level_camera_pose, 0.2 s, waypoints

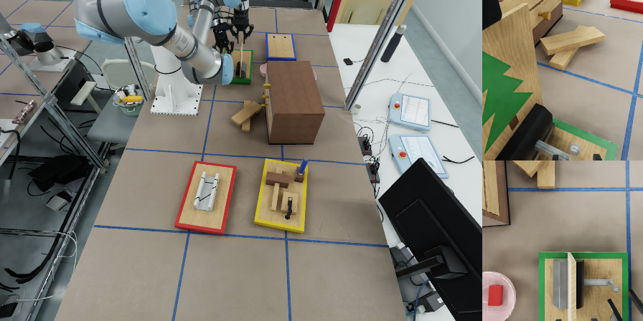R 10 754 1344, 1 100 0, -100 1 7, 31. L -77 881 1368, 25 71 -66, -93 0 -36, 36. Camera 1006, 1 82 57, 100 -1 0
R502688586501600500400501507031 L481720592525571434407500464036

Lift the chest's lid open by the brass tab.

R503688585502600500400502509030 L481720592525570434407500464036
